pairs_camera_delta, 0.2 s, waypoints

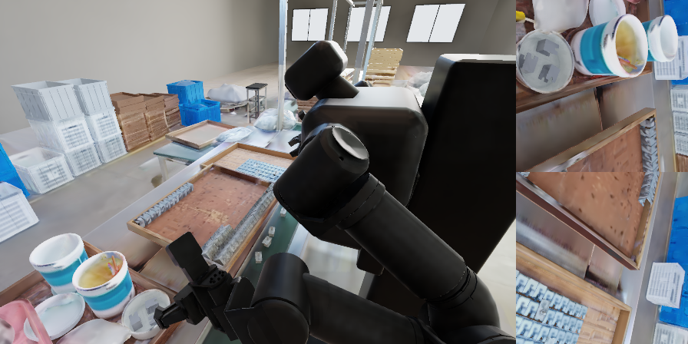R 141 -99 1137, -81 48 33, 5 -51 86, 107. L -171 265 536, -62 27 74, 62 -40 67, 107. Camera 698, 0 -87 -50

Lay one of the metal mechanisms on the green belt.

R: position x=-1 y=+1 z=+3 rotation rx=+0.9 ry=-0.3 rz=-1.3 grip=-40
